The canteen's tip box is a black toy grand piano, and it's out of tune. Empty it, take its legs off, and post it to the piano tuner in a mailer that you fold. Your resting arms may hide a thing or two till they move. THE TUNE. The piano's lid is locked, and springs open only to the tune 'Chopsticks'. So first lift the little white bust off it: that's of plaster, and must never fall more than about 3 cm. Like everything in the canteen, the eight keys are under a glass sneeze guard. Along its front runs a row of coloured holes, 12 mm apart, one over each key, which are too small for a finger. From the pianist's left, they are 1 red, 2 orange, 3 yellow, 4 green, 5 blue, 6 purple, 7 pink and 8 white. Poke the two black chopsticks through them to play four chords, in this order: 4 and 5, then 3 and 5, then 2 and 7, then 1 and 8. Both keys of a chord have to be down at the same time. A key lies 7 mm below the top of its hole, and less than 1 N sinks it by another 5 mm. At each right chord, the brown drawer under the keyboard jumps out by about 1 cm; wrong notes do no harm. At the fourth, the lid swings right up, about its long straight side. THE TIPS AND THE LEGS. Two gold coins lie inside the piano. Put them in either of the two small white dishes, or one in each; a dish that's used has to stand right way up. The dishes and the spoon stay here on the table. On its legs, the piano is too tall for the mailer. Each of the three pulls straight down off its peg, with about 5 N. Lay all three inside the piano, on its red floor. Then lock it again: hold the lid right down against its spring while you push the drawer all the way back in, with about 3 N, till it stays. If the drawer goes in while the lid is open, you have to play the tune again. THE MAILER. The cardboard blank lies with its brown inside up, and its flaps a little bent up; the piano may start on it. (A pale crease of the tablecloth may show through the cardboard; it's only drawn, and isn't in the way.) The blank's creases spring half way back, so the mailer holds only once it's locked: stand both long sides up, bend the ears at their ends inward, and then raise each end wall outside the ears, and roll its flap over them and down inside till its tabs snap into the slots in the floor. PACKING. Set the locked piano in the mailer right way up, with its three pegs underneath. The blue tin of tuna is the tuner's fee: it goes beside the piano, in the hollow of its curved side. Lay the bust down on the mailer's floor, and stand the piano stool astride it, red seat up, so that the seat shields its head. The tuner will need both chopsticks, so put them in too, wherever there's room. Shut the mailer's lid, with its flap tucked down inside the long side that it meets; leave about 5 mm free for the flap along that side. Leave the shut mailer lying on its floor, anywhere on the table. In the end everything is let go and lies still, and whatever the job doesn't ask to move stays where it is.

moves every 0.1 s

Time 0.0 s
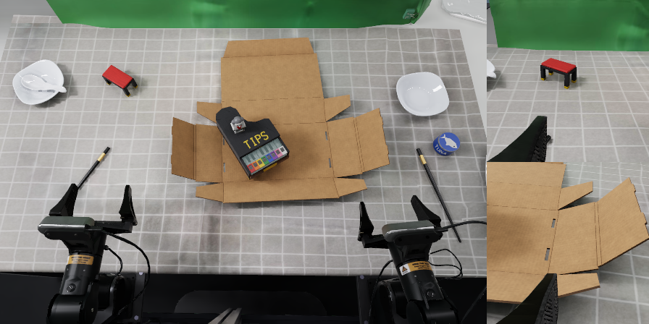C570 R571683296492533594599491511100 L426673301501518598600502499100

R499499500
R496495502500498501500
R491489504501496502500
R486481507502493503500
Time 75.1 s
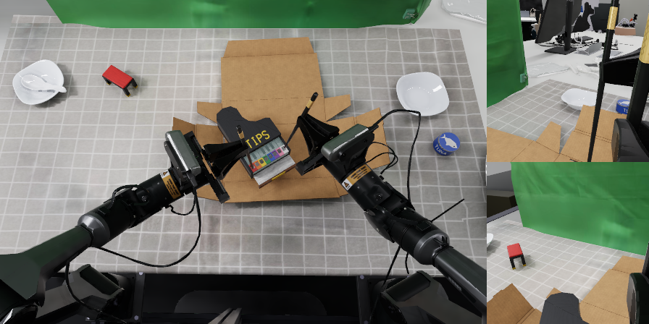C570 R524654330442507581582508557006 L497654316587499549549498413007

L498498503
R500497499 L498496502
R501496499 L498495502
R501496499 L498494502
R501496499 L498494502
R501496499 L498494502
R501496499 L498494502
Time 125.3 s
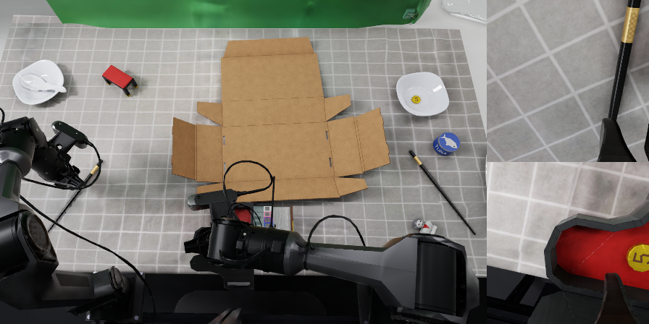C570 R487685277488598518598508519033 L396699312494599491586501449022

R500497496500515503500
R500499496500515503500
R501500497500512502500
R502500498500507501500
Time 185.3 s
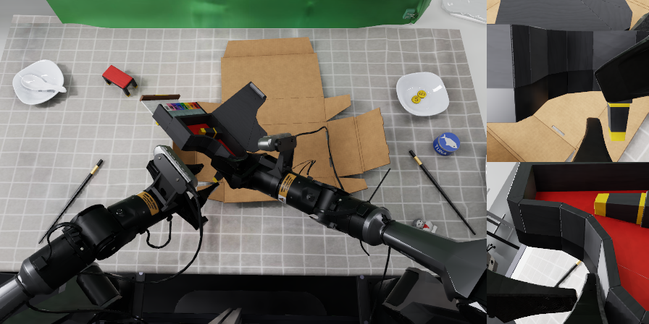C570 R487665314419528551553571546055 L479662303559560554565504424040

R499489500504499502490 L498502501
R499490499504499502490 L498502501
R499490499504499502490 L498503501
R499490499504499502490 L498503501
R499490500504499502490 L498503501
R499490500504499502490 L498502501
R499490500504499502490 L499502501
R499490499504499502490 L499502501
R499490499504499502490 L498502501
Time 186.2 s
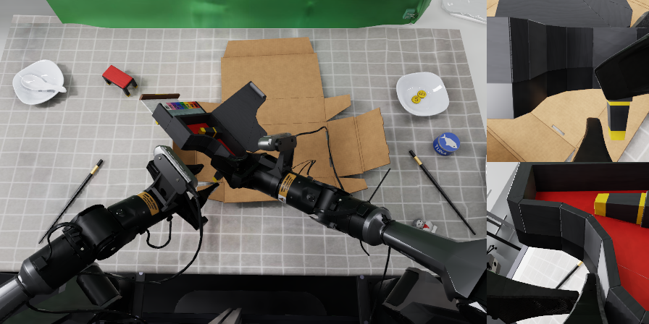C570 R486665314418527551552572546055 L479663303559560554565504424040

R499491499504499501490 L498502501
R500492500504499501490 L499502501
R500492500504499501490 L499502501
R500492500504499501490 L499502501
R500492500503499501490 L498502501
R500492500503499501490 L498502501
R500492500503499501490 L498502501
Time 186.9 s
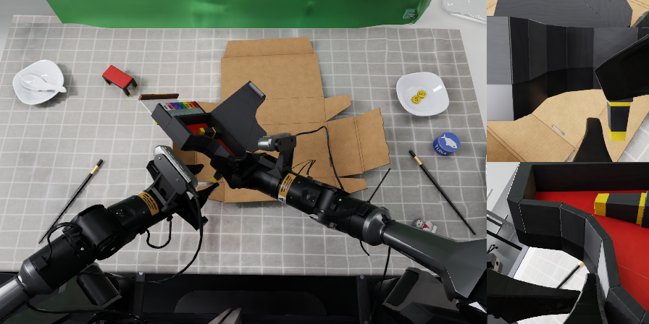C570 R486665314418527551552572546055 L479663303559560554565504424040

R500492500503500501490 L499502501
R500493500503500501490 L499502501
R500493500504500501490 L499502501
R500493500503500501490 L498502501
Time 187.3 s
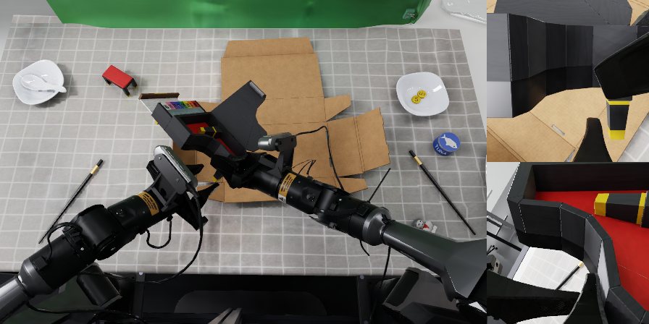C570 R486665314418527551552572546055 L479663303559560554565504424040

R500493500503499501490 L498501502
R500493499503499501490 L499501501
R500493499503499501490 L499501501
R500493499503499501490
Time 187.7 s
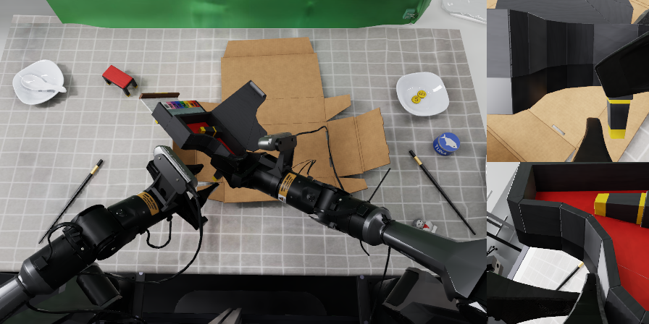C570 R486665314418527551552572546055 L479663303559560554565504424040

R500493499503499501490
R500493499503499501490 L504508505499499500500
R500493499503499501490 L510516509498499499500
R500493499503499501490 L513520512497499499500
R500493499503499501490 L514521512497500498500
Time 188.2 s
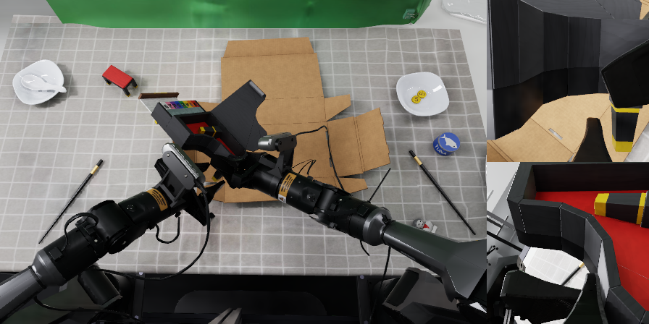C570 R486664314418526551552572547055 L483667306559561553566502425040

R500495500 L511516510
R500497500 L508511508
L503505505
L500503503
